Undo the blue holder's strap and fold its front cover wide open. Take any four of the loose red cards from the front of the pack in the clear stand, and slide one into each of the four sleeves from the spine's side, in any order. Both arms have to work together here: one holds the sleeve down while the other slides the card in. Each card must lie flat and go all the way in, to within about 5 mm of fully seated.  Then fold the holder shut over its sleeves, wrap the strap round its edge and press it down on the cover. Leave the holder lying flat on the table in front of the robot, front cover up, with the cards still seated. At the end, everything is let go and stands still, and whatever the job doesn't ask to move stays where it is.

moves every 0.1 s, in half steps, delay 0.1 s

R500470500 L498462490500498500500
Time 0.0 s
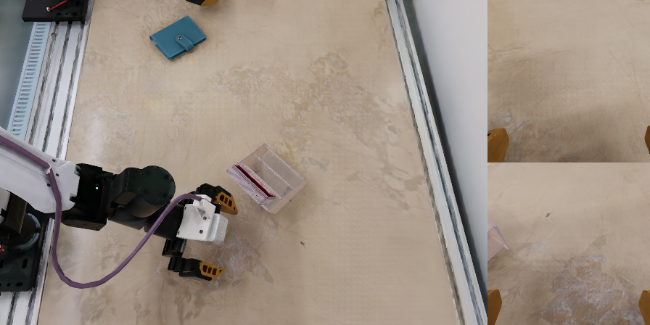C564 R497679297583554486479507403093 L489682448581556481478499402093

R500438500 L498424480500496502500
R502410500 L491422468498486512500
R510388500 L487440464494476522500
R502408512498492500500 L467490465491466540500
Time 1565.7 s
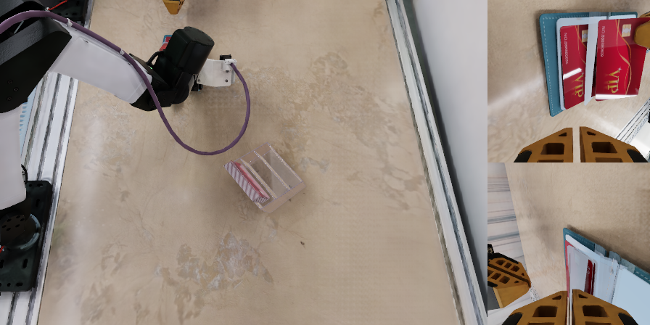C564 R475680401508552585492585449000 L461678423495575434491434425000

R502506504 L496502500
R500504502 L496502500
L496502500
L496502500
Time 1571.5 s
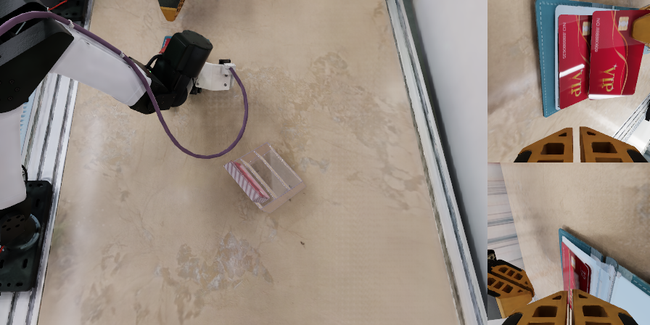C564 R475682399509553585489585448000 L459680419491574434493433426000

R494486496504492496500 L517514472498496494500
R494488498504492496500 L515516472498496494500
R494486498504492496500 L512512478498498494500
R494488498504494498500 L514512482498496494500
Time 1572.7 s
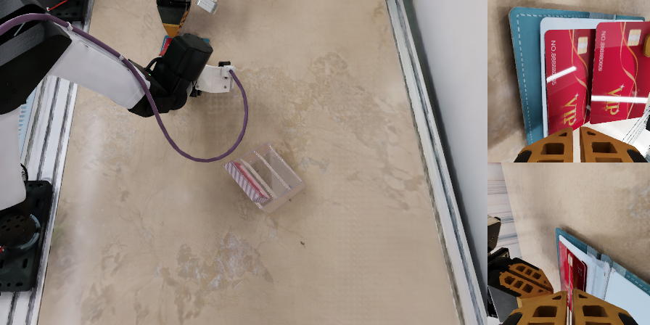C564 R475682398509552585490585448000 L460685413491574433494433426000

R496494500 L512498498502500492500
R496494500 L512498498502500492500
R496494500 L512498498502500492500
R496494500 L512498498502500492500
R496494500 L512498498502500492500
R498496498 L510498500502500494500
R500496498 L508498502
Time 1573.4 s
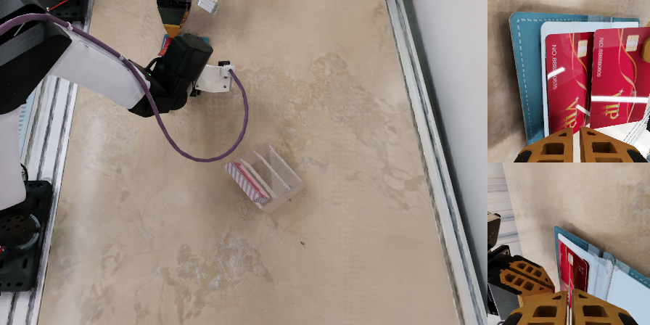C564 R474681398508552585491585449000 L461685412492574433493433426000

R500496498 L506498502
R500496498 L506498502
L506498502
L506498502
L506498502
L506498502
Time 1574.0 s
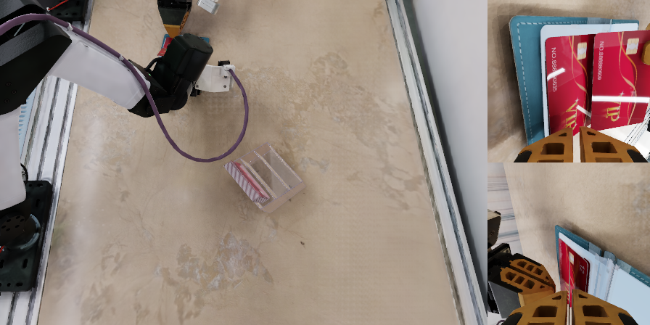C564 R474681398508551585491586449000 L461685412493574434493433426000

L506498502
L504496500
L504496500
L504496500
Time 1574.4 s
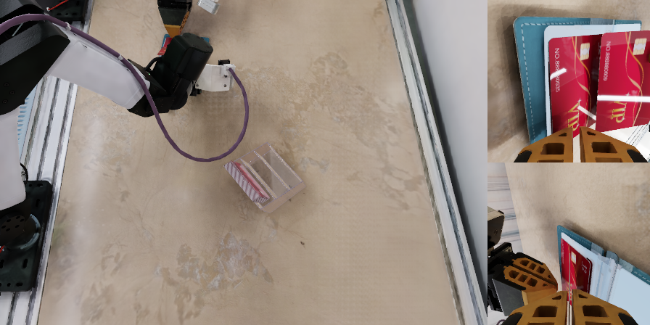C564 R474681398508551585491586449000 L461685413493575434493434425000

L504496500
L504496500
L504496500
L504496500
L504496500
L504496500
L504496500
R500496490500504500500 L502496490498504498500
R502494482500508498500 L498498480498510500500
R500492476500512498500 L496500478500512500500
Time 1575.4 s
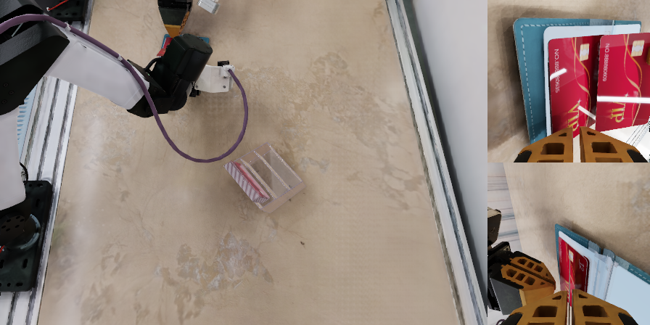C564 R473681397508552585491585449000 L461685412493575434492434425000

R502488478502512496500 L494502480500510502500
R508488488502512496500 L490516490500506504500
R516488496502510496500 L490524496500504504500
R518492504502508496500 L492532500
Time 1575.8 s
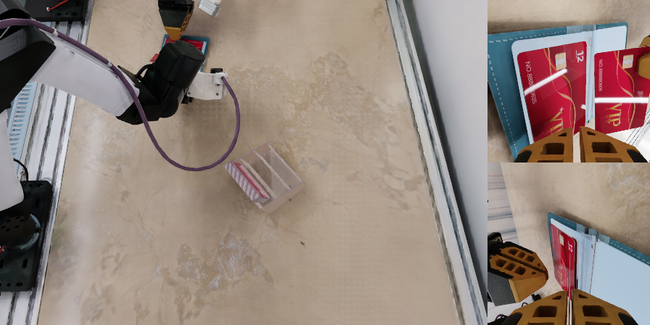C564 R471681393508553585489585448000 L462683409492575434487434426000

R516496506502506496500 L490538500
R516496506502506496500 L486538500500502506500
R516496506502506498500 L482538502500502508500
R516496506502506498500 L478540502500502508500
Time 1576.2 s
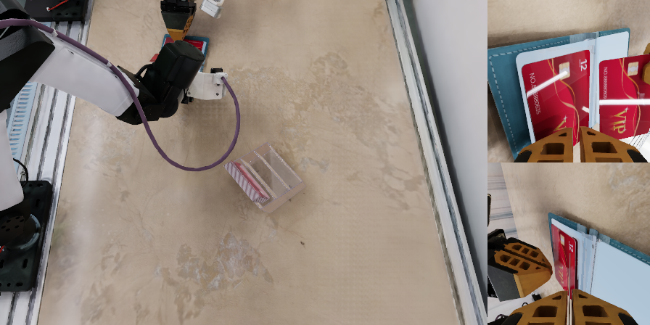C564 R471681393508553585489585448000 L464685409494575434486434426000

R516496506502506498500 L476540502502502510500
R516496506502506496500 L476536504502502510500
R516496506502506498500 L476532502502502510500
R516496506502506496500 L476528504502502512500
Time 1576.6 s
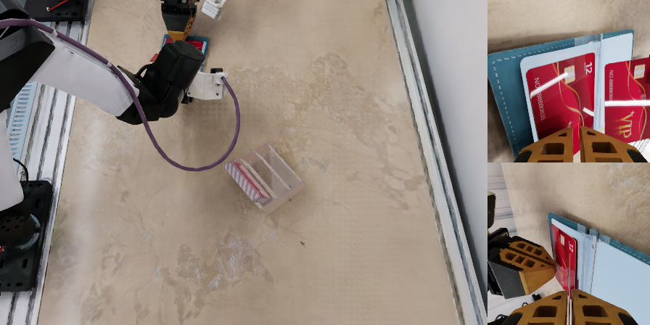C564 R471681393508553585489585448000 L464686409495575434485434427000

R516496506502506496500 L476524504502500514500
R516496506502506496500 L476524504502500514500
R514496504502506498500 L476524504502500512500
R514496504502506498500 L478524504502500512500
R514498504500506498500 L478524504502500512500
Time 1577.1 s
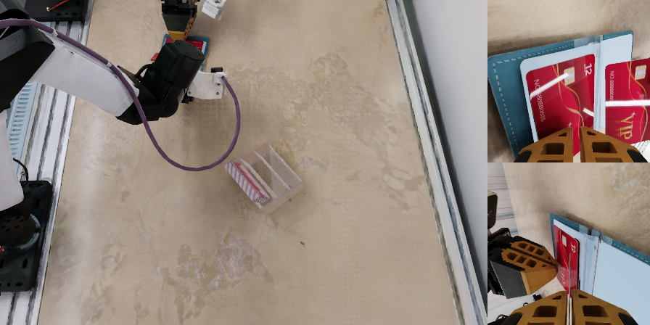C564 R471680393509552585489585449000 L464686409495575434485434427000

R512500504500506498500 L478524504502500512500
R512500504500506498500 L478524504502500512500
R512500504 L478524504502500512500
R512500504 L476524504502500512500
R510500504 L476524504502500512500
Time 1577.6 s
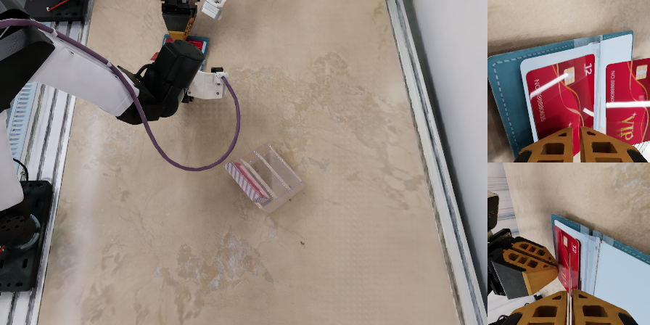C564 R471680394509552585489585449000 L464686409495575434485434427000

R510500504 L478522504502500512500
R508500504 L480522504502500512500
R506502504 L480522504502500512500
R506502504 L482520504502500510500
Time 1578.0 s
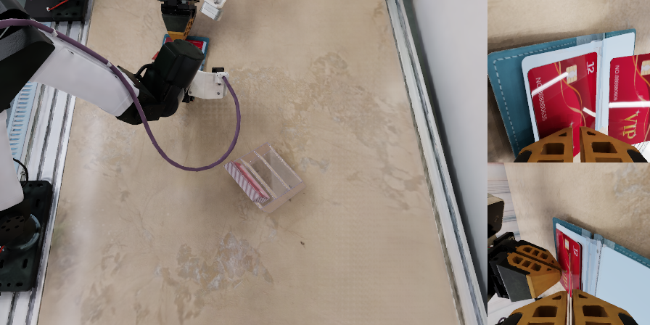C564 R472680394510552585489586449000 L464686409494575434486434427000

R504502504 L482518504502500510500
R504502504 L482518502502500510500
R504502504 L482518504502500510500
R504502504 L482518504502500510500
R504502504 L482518504502500510500
R504502502 L482518504502500510500
R504502502 L482518504502500510500
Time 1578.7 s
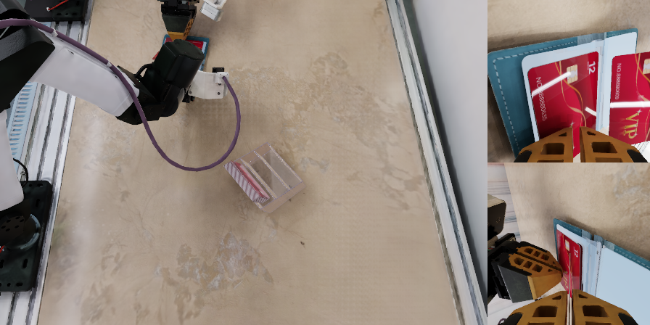C564 R472680394511552585489586450000 L463687409494575434486434426000

R502502502 L482516502502500508500
L486512502500500506500
L486512502500500506500
L486512502500500506500
